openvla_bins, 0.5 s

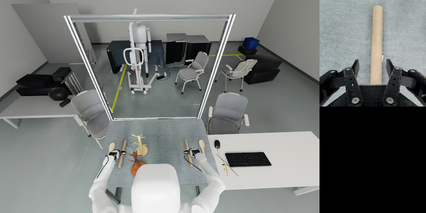R 286 443 1272, -5 28 96, 99 -8 8, 55. L -378 447 1273, 2 21 98, -100 -1 3, 55. Camera 1278, 0 -71 -71

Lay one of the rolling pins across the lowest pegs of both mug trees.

135 130 137 127 132 131 160 128 130 134 128 128 128 161
